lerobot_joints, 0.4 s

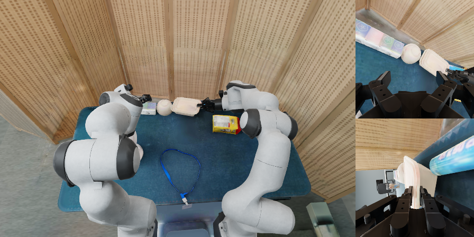R joints -16 50 16 -93 71 121 -91, 695 -93 86, 18 90 -39, -8 -38 -92, 13. L joints -6 -4 6 -139 -68 158 -6, 578 238 261, 56 -35 -75, 19 -83 53, 85. Camera -176 32 1198, 57 1 -82, 1 -100 -1
{"right_j1.pos": -16.1, "right_j2.pos": 50.0, "right_j3.pos": 16.2, "right_j4.pos": -93.2, "right_j5.pos": 70.9, "right_j6.pos": 120.8, "right_j7.pos": -90.8, "right_grip.pos": 15, "left_j1.pos": -5.6, "left_j2.pos": -4.1, "left_j3.pos": 5.7, "left_j4.pos": -138.9, "left_j5.pos": -68.4, "left_j6.pos": 158.2, "left_j7.pos": -5.9, "left_grip.pos": 100}

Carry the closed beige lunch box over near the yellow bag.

{"right_j1.pos": -24.7, "right_j2.pos": 45.2, "right_j3.pos": 19.8, "right_j4.pos": -100.2, "right_j5.pos": 75.6, "right_j6.pos": 110.1, "right_j7.pos": -96.0, "right_grip.pos": 0, "left_j1.pos": -5.6, "left_j2.pos": -4.1, "left_j3.pos": 5.7, "left_j4.pos": -138.9, "left_j5.pos": -68.4, "left_j6.pos": 158.2, "left_j7.pos": -5.9, "left_grip.pos": 100}
